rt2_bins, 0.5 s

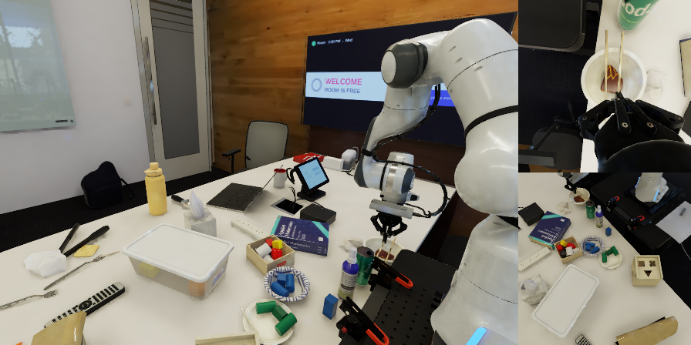R 257 -416 80, -3 7 -100, 100 7 -3, 3. Camera 92 549 642, 61 -72 -34, -76 -65 3

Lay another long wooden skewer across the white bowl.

0 128 128 125 128 128 128 255
